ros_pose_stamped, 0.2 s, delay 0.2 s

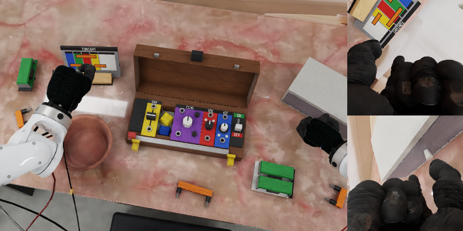R 480 -375 65, 51 -26 -82, -49 -87 -2, 31, tips 10 -124 199, 6 -169 198, 8 -122 129, 21 -120 123, 31 -118 111. L 466 280 185, 55 -3 -84, 84 -4 55, 33, tips -10 120 190, -10 168 192, -1 122 126, 9 123 120, 18 125 101. Camera 85 -24 957, 38 6 -93, 15 -99 0
right_pose: {position: {x: 0.4802, y: -0.3747, z: 0.0651}, orientation: {x: 0.922, y: -0.245, z: 0.294, w: 0.065}}
right_gripper: {position: 0.0307}
right_thumb: {thumb_x: 0.0099, thumb_y: -0.1241, thumb_z: 0.1992}
right_index: {index_x: 0.0065, index_y: -0.1692, index_z: 0.1985}
right_middle: {middle_x: 0.0082, middle_y: -0.1217, middle_z: 0.1294}
right_ring: {ring_x: 0.0213, ring_y: -0.1203, ring_z: 0.1232}
right_little: {little_x: 0.0315, little_y: -0.1177, little_z: 0.1110}
left_pose: {position: {x: 0.4660, y: 0.2795, z: 0.1849}, orientation: {x: 0.695, y: 0.660, z: 0.196, w: 0.208}}
left_gripper: {position: 0.0327}
left_thumb: {thumb_x: -0.0100, thumb_y: 0.1197, thumb_z: 0.1896}
left_index: {index_x: -0.0102, index_y: 0.1680, index_z: 0.1923}
left_middle: {middle_x: -0.0009, middle_y: 0.1220, middle_z: 0.1256}
left_ring: {ring_x: 0.0088, ring_y: 0.1230, ring_z: 0.1198}
left_little: {little_x: 0.0178, little_y: 0.1248, little_z: 0.1005}

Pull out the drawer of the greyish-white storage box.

right_pose: {position: {x: 0.4940, y: -0.3827, z: 0.0425}, orientation: {x: 0.923, y: -0.242, z: 0.293, w: 0.064}}
right_gripper: {position: 0.0298}
right_thumb: {thumb_x: 0.0099, thumb_y: -0.1235, thumb_z: 0.1995}
right_index: {index_x: 0.0064, index_y: -0.1695, index_z: 0.1986}
right_ring: {ring_x: 0.0212, ring_y: -0.1203, ring_z: 0.1231}
left_gripper: {position: 0.0355}
left_thumb: {thumb_x: -0.0092, thumb_y: 0.1206, thumb_z: 0.1893}
left_index: {index_x: -0.0101, index_y: 0.1680, index_z: 0.1923}
